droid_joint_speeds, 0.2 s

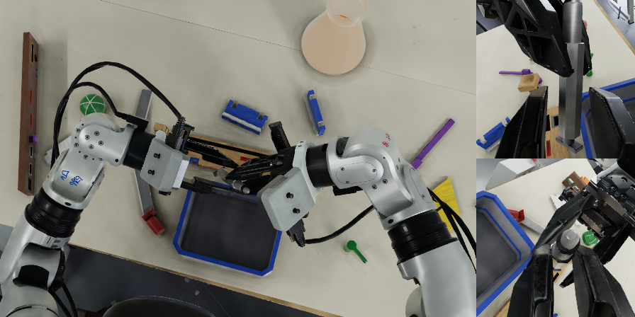R joints -80 -58 66 15 43 -33 70, 261 -7 187, -23 84 -50, 62 52 59, 12. L joints -40 34 -11 -5 -21 7 -72, 269 6 164, -6 -96 -26, -93 15 -35, 26. Camera 102 -44 918, 25 6 -97, 22 -98 0

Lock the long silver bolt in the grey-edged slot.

[-0.03, -0.04, 0.05, -0.03, 0.01, 0.24, 0.02, 1.00, 0.04, 0.17, 0.20, 0.08, -0.16, -0.07, -0.21, 0.68]
